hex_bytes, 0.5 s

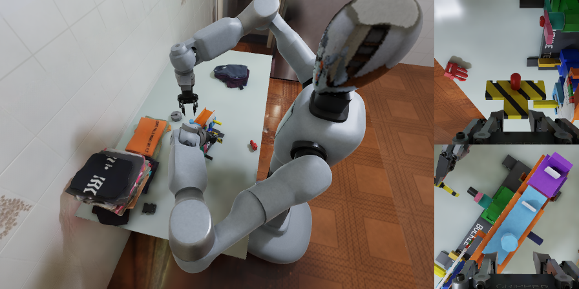R -136 731 682, -4 100 -6, -99 -4 -10, 41. L -12 779 592, 33 71 62, -88 -1 48, 30. Camera 1041, 0 82 57, 100 0 0

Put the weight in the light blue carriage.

5038BB8F06E38F4BEF06C7C5883829800800800FFF
